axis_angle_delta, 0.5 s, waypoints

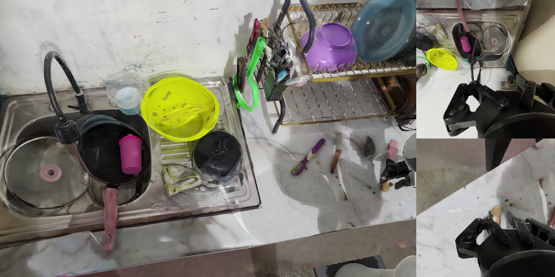R 265 -597 35, -8 4 -100, 50 87 -1, 43. L 350 434 400, 49 -3 -87, 1 100 -3, 87. Camera 127 58 794, 43 -14 -89, -17 -98 7

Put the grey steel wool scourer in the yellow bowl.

right position: 6.7 -0.1 6.2; rotation: -0.43 -0.90 -0.03 8.8; gripper: 5.7
left gripper: 8.7
